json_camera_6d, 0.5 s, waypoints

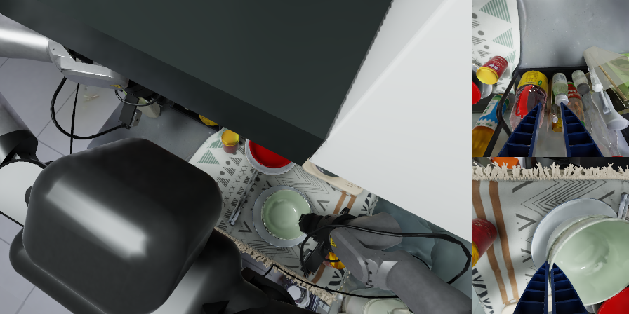R 211 209 823, -14 21 97, -86 -52 -2, 3. L -201 -164 804, 10 11 99, -87 -47 14, 26. Camera 963, 0 -30 -96
{"right": {"position": [0.211, 0.209, 0.823], "rotation": [-0.496, 0.831, -0.252, -0.856, -0.516, -0.018], "gripper": 0.003}, "left": {"position": [-0.201, -0.164, 0.804], "rotation": [-0.482, 0.875, -0.044, -0.870, -0.472, 0.141], "gripper": 0.026}}

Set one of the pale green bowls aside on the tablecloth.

{"right": {"position": [0.223, 0.180, 0.752], "rotation": [-0.497, 0.830, -0.251, -0.855, -0.518, -0.019], "gripper": 0.000}, "left": {"position": [-0.201, -0.164, 0.804], "rotation": [-0.481, 0.875, -0.044, -0.870, -0.472, 0.141], "gripper": 0.026}}
